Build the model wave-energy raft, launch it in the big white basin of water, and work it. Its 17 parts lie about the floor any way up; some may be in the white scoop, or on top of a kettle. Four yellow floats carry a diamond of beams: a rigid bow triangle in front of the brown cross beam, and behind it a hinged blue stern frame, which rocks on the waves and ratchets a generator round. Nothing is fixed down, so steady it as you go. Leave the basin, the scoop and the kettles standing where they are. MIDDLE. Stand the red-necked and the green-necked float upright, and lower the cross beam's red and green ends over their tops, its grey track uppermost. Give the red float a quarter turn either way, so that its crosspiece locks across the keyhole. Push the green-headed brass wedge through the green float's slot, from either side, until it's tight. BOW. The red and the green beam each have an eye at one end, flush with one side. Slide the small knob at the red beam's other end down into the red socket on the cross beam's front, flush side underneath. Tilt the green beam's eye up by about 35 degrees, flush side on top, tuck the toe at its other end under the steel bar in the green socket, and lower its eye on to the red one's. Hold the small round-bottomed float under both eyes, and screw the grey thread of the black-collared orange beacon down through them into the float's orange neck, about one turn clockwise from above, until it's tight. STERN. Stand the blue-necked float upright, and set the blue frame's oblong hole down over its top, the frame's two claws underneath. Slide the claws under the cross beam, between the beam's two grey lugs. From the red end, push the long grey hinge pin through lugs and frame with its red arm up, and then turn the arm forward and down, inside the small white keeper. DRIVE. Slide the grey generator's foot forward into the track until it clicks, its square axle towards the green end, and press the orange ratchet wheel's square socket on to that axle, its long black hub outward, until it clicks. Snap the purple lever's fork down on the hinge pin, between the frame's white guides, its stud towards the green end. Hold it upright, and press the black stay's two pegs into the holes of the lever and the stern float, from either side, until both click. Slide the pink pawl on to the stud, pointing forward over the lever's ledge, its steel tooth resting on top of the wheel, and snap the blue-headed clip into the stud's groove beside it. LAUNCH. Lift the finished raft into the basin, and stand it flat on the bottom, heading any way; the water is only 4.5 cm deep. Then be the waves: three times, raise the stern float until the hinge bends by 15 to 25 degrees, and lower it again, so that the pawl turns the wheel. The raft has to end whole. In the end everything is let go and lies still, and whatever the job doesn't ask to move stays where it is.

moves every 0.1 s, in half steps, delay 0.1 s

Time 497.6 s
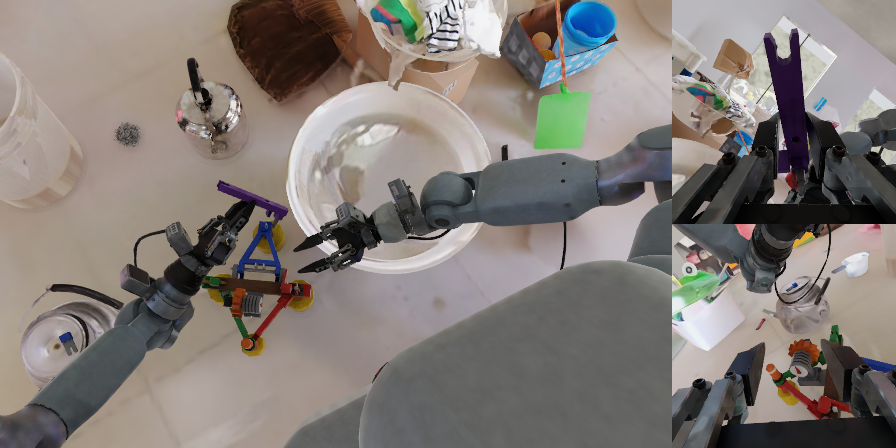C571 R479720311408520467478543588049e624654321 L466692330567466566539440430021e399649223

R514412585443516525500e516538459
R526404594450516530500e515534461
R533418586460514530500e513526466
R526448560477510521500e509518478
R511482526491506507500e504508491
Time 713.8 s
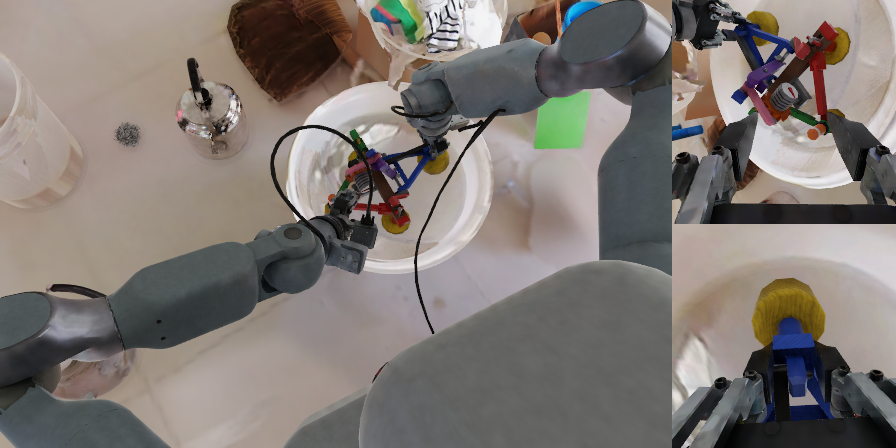C571 R557767386516598508546500411030e589621346 L511729340535576555481563425057e409639259

R496500500
R496500500
R494500500
R494500500
R496500500
R496500500
R496500500
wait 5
R500510500495500513490
R503522503489500523490
R514528503486502525490
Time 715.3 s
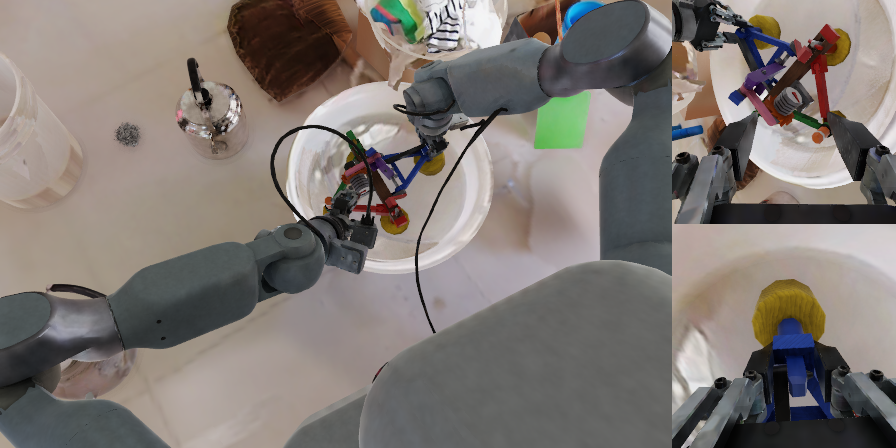C571 R555769386506600504547501412030e591622345 L511729340535576555481563425057e409639259

R519528505487502523490
R514516503492502514490
R516516504493504512490
R509516504492502516490
R515518506492502514490
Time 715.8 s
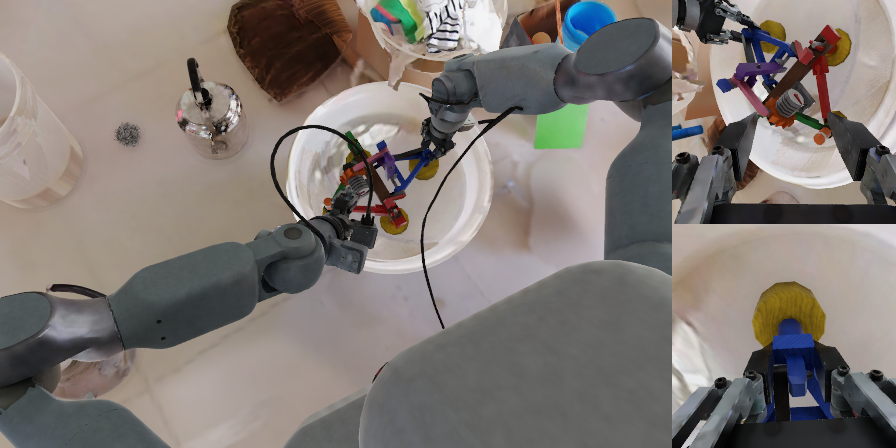C571 R555774386489599495547500412030e596628344 L511729340535576555481563425057e409639259

R515510506495502507490
R511506504498502506490
R507508503497502507490
R507510503494502509490
R507508503494502509490
